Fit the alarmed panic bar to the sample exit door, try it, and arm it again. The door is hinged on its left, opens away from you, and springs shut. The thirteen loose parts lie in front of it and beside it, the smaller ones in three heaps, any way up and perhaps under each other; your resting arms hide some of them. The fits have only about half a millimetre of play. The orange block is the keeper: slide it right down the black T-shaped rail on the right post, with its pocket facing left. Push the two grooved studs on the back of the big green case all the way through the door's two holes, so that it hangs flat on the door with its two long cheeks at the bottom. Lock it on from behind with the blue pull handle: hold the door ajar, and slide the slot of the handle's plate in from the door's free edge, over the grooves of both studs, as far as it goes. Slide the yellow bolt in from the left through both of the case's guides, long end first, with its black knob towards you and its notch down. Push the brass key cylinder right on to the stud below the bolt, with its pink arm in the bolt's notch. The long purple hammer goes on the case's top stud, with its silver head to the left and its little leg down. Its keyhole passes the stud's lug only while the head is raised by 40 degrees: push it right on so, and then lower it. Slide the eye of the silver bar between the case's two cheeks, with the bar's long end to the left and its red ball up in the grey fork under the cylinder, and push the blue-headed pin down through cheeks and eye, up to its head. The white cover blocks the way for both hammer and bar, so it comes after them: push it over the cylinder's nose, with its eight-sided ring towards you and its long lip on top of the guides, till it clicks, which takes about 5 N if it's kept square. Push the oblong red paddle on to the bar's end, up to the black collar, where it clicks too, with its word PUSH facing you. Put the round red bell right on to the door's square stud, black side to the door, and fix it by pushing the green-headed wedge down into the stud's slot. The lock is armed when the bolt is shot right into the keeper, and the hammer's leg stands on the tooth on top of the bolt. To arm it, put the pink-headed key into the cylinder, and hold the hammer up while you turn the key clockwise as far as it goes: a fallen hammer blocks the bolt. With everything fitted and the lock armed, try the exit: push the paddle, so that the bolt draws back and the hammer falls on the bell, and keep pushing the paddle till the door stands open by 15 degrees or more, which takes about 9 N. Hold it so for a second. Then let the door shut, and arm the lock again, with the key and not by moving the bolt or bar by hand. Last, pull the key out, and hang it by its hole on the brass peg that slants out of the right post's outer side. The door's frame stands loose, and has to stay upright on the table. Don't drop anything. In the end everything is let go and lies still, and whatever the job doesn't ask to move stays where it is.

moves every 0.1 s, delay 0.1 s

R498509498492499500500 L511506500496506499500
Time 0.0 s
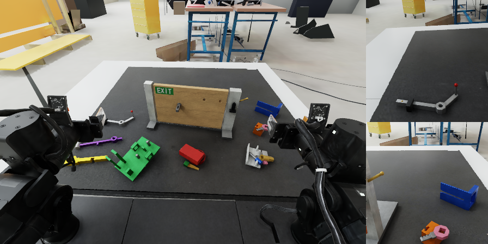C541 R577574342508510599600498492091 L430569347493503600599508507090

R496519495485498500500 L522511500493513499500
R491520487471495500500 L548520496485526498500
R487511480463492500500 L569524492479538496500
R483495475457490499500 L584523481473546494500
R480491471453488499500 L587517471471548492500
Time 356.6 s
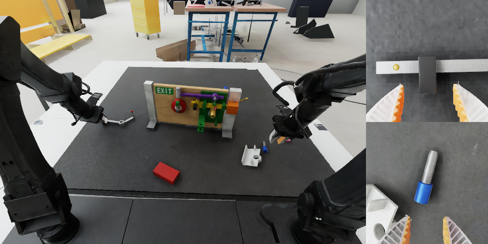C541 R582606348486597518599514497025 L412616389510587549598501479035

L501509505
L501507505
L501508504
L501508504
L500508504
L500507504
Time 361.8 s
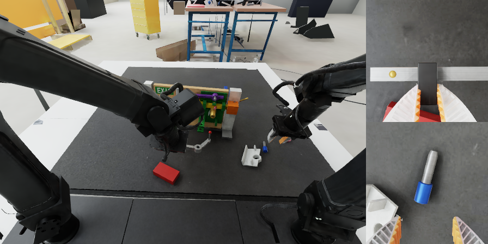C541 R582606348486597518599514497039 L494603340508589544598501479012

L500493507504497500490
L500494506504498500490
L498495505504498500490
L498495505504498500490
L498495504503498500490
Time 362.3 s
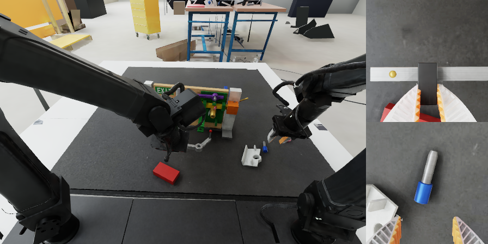C541 R582606348486597518599514497039 L494603341508589546598501481012

L499496503
L499497502
L500497501
L500497501
L501498500
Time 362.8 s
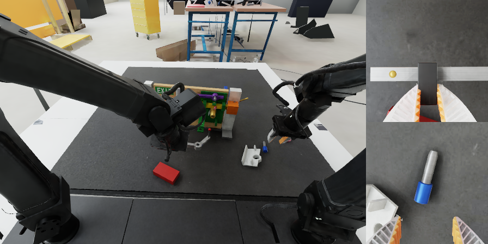C541 R582606348486597518599514497039 L494602342507588548598502482012

L501498500
L501498500
L501498500
L501498500
L501498500
L501498500
L501498500
R500502504501507499500 L501498500
R501503508502513498500
R499507509502520498500
R495511509501525498500
R492516505500522499500
R492520501499517499500
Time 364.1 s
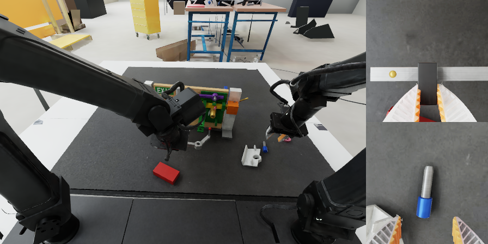C541 R581607352492597523597513479039 L494602342507587548598501483012

R495524499499510500500
R497526499499505500500
R498527499
R497526499
R497525497498501500500
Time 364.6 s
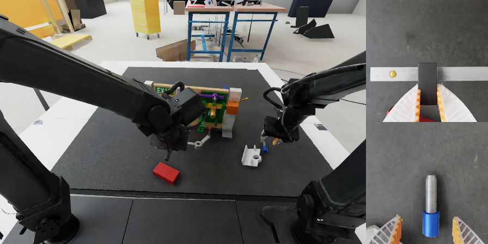C541 R579614354494597523595513472039 L494602342507587548598501482012

R497523495
R497520492496501500500
R497517489496500500500
R497513490496500500500
R497511490497500500500
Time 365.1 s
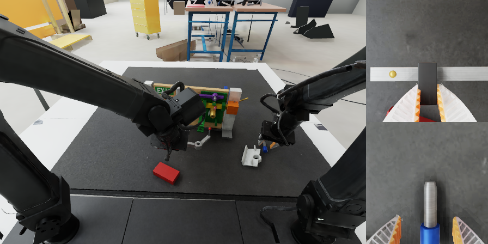C541 R579618354494597522595513472039 L494602342507587548598501482012

R497511490497500500500
R497510490497500500500
R497510489496500500500
R497510489496500500500
R498509491497500500500
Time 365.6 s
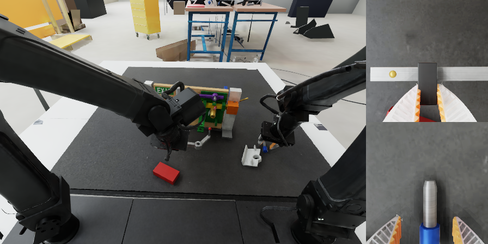C541 R579619353494597521595512472039 L494602342507587548598501482012

R499505495
R500502498
hold
hold
R500501499500501500461
R500501499500500500461
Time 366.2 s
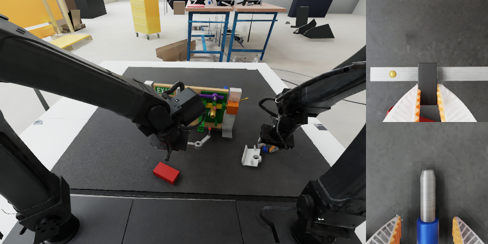C541 R578621351494598519595512471016 L494602342507587548598501482012

R500500500500500500484
R500500500500500500486
R500500500500500500486
R500500500500500500486
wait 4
R499497495497500500490
R498494490495500501490
R498484488494501501490
R498474488494501501490
R497464492496505500490
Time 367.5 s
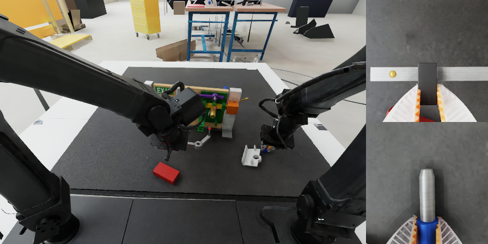C541 R578620350494598517595511470015 L494602342507587548598501482012

R496457502501509499490
R481458505506515499490
R467464501508521499490
R453470490508524501490
R449477479506527503490
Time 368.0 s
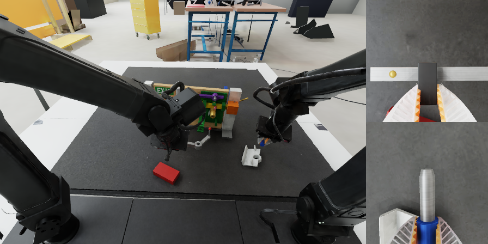C541 R570609350497597522591512461015 L494602342507587548598501482012

R450484473500530503490
R452487475496532503490
R452489482495530502490
R452486491497528501490
R459489502500520502490
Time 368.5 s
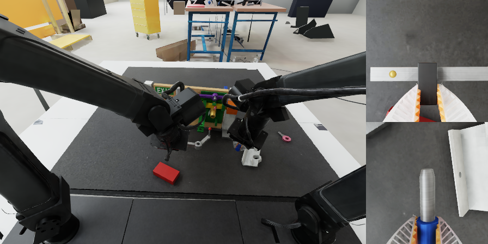C541 R545606341498598522579515441015 L494602342507587548598501482012

R468494508503513503490
R483506510504508502490
R489514515506504503490
R493520513505501502490
R498526507503501500490
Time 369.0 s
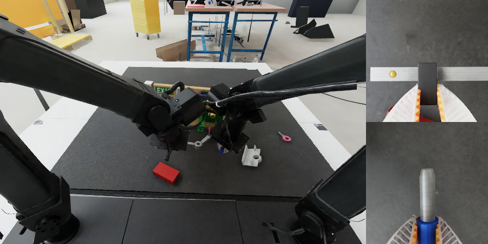C541 R534610341499598522572516432015 L494602342507587548598501482012

R501523503501500499490
R502517502501500499490
R501510502
R501507502501500499490
R502505501
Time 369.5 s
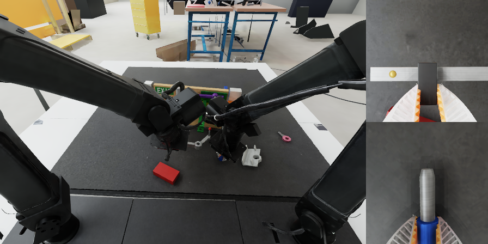C541 R535619340500598521572515432015 L494602342507587548598501482012

R503503500500500498490
R503500500
R503500500
R503500500
R503500500
R503500500
R503500500
R502500499
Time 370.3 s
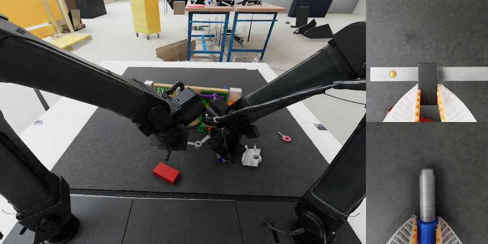C541 R535620340500598521572515432015 L494602342507587548598501482012

R502499500
hold
R500499501500500500517
R499499502500500500517
R499499501500500500515
R502500498
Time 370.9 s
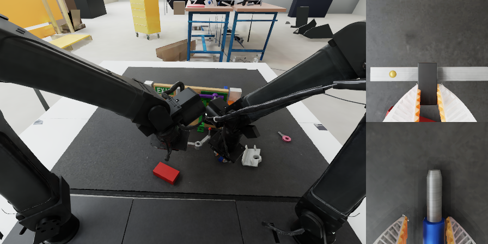C541 R535620341499597523572517432030 L494602342507587548598501482012

R502500498
R502500498
R502500498
R502500498
R502500498
R502500498
R502500498
R501500498
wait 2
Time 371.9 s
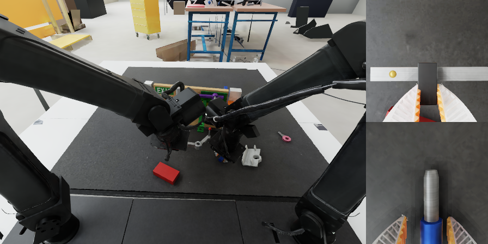C541 R535620341500598522572515432031 L494602342507587548598501482012

hold
hold
hold
R503496494498501499500 L494499499499501502490
R507493488495501497500 L488498499499503503490
R507482486495501497500 L471493498498504503490
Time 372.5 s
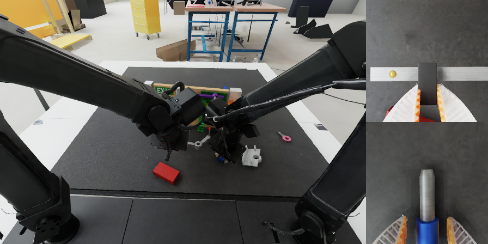C541 R536620339502598519572511432031 L494601342508588548598501482012

R504470487497500498500 L456489496497505504490
R497462495502494501500 L441488496497503506490
R491460502506487502500 L437490495496503507490
R490470506506472500500 L446495495496503506490
R490480507505459497500 L454498496497502505490
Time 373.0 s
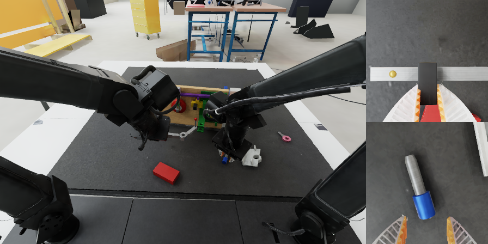C541 R537612336504599516576507436031 L480592344510586550598499482012

R491486507504448494500 L469503496497502504490
R491487507504441492500 L479506496497501504490
R490487508504438492500 L487510496497501504490
R490487508504436492500 L490511495497501504490
R490487509504436492500 L492511495497501503490
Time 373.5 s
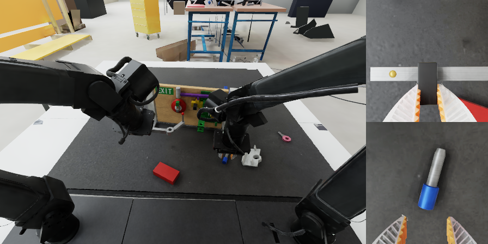C541 R537611335505599515600497491031 L471589344509586550599499483012

R490487508504436492500 L492511495497501503490
R490487508504436492500 L492511495497501503490
R490487508504436492500 L492511495497501503490
R489487509504437492500 L493508496498501503490
R489487509504437493500 L496504498
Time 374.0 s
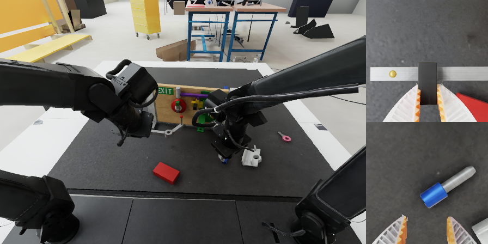C541 R537610335506599515578487561031 L470591343508587549599501483012

R489487509504436493500 L499502499
R489488508503436493500 L499501500
R489487508503436493500
R489487508503436493500
R489488507503437493500
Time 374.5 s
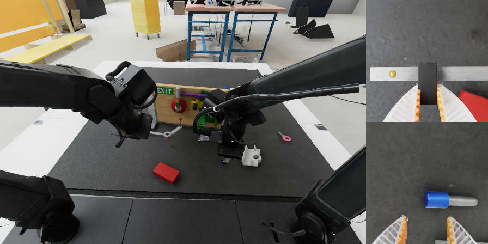C541 R537610335506599515515484598031 L469591343507587548598502482012

R489488506503437493500
R489488506503441494500
R489488507503445495500
R489488507504455497500
R488487507504464498500
